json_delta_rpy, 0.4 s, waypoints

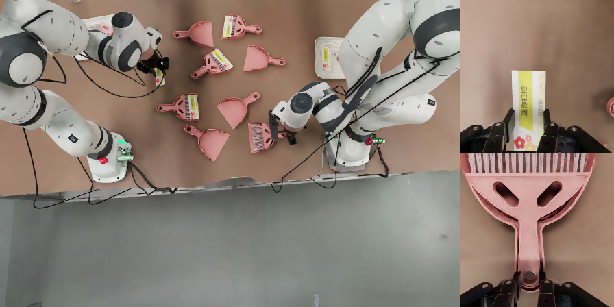R 8 -266 18, 0 -9 -100, 100 3 0, 24. L 317 291 74, 2 -7 -100, 9 -99 7, 39. Camera -315 8 1161, 22 -1 -98, -7 -100 -1

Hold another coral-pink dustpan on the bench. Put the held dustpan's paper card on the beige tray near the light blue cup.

{"right": {"rotation": {"roll": 0.1, "pitch": 0.0, "yaw": -0.1}, "grip": 0.00}, "left": {"position": {"x": 77.9, "y": 144.3, "z": 5.9}, "rotation": {"roll": 1.3, "pitch": 1.1, "yaw": 0.0}, "grip": 0.00}}
